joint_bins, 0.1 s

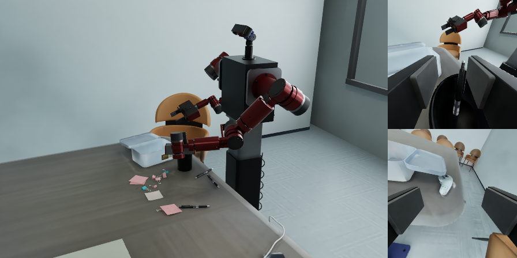R joints 51 -93 77 117 -50 -16 -155, 284 -429 139, 92 0 -38, 11 -96 27, 78. L joints -125 -111 99 -45 -66 88 95, 388 12 136, -34 -92 -21, -94 34 1, 35. Camera 939 1740 890, -32 -88 -34, -94 34 0

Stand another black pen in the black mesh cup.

128 128 128 128 128 128 128 253 130 128 128 121 129 130 123 109
